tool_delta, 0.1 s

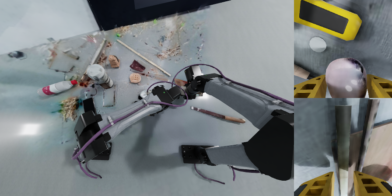R 259 546 189, 15 98 13, 7 -14 99, 20. L 53 536 87, 1 100 0, 90 -1 44, 46. Camera 571, -2 96 28, 100 2 0

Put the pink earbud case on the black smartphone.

R504499454499501500518 L513463452503501496496
